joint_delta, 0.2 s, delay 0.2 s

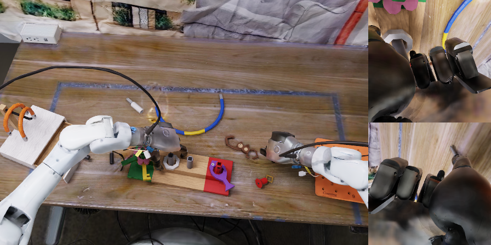R joints -50 -62 -13 -101 -94 45 -10, 533 -296 54, 46 -20 -87, -40 -92 0, 27, tips -1 -143 243, -1 -180 244, 9 -146 145, 33 -145 138, 48 -147 128. L joints 32 41 35 -97 49 -40 -37, 475 51 58, 1 0 -100, 62 -78 0, 66, tips -44 132 234, -44 211 233, -13 155 133, 7 158 128, 24 168 121. Camera -8 -32 1105, 51 4 -86, 8 -100 0

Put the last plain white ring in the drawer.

R500500500500500500500502t500500500i500501500 L499500500507494496503460t503508499i504489500m500500500
